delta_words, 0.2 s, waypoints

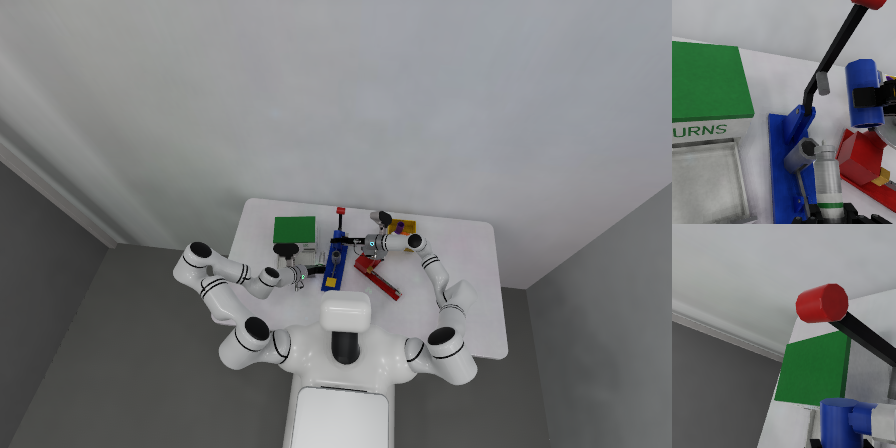R 3 1182 616, -82 50 27, 56 79 23, 32. L -60 1213 524, 43 77 46, 90 -37 -23, 21. Camera 1379, 0 86 51, 100 0 0

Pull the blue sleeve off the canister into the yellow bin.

R right 35 up 4 away 6 tipaway 3 tipright 6 close 14 L tipaway 0 close 12
